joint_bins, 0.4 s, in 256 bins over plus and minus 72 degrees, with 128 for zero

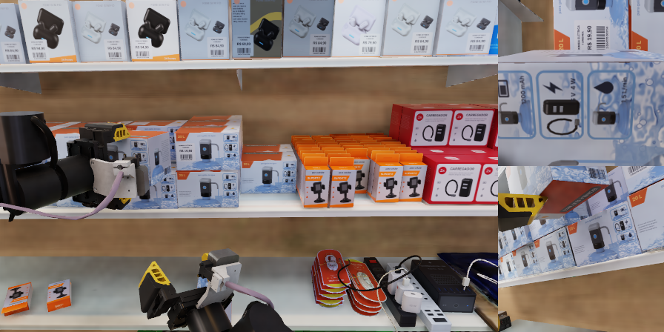R joints 75 26 17 44 35 -6, 146 -54 278, 73 51 46, 65 -72 -23, 94. L joints -58 60 95 -36 -34 89, 221 53 438, 91 -40 -1, -1 1 -100, 83. Camera -321 -173 577, 96 1 -26, 1 -100 0

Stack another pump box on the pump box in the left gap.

128 128 128 128 128 128 255 129 128 128 128 129 128 123
